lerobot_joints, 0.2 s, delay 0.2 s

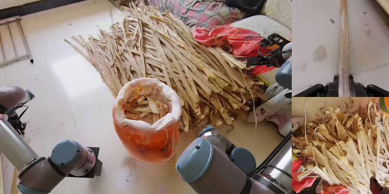R joints 46 -127 110 -95 -69 -42, 379 -442 745, 51 1 -86, -4 100 -1, 88. L joints 141 -15 65 -115 -72 30, 229 1030 20, -49 -12 -86, -30 95 4, 21. Camera -150 50 1265, 53 0 -85, 5 -100 2
{"right_j1.pos": 45.6, "right_j2.pos": -126.8, "right_j3.pos": 110.0, "right_j4.pos": -95.2, "right_j5.pos": -69.2, "right_j6.pos": -41.9, "right_grip.pos": 100, "left_j1.pos": 141.4, "left_j2.pos": -15.1, "left_j3.pos": 65.3, "left_j4.pos": -115.0, "left_j5.pos": -71.5, "left_j6.pos": 30.4, "left_grip.pos": 24}

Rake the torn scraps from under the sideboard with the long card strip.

{"right_j1.pos": 45.6, "right_j2.pos": -126.8, "right_j3.pos": 110.0, "right_j4.pos": -95.2, "right_j5.pos": -69.2, "right_j6.pos": -41.9, "right_grip.pos": 100, "left_j1.pos": 142.8, "left_j2.pos": -14.6, "left_j3.pos": 63.6, "left_j4.pos": -113.0, "left_j5.pos": -75.6, "left_j6.pos": 23.3, "left_grip.pos": 0}
